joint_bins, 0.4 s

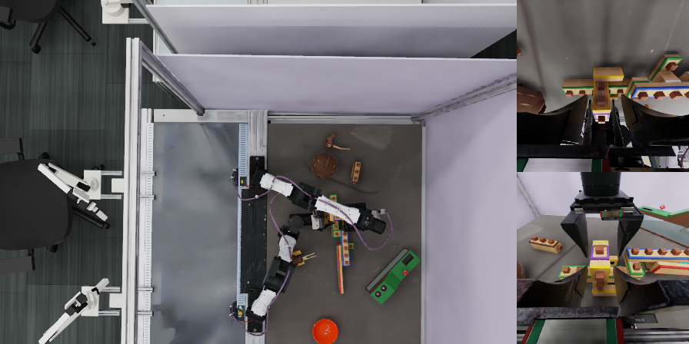R joints 69 138 75 64 63 -2, 338 133 67, 100 9 -1, 9 -100 2, 52. L joints -22 132 121 -77 1 -27, 391 133 74, 1 -3 -100, 10 -99 3, 67. Camera 56 289 2009, -3 2 -100, 100 1 -3

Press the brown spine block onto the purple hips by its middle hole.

128 128 128 128 128 128 149 128 128 127 128 129 128 193
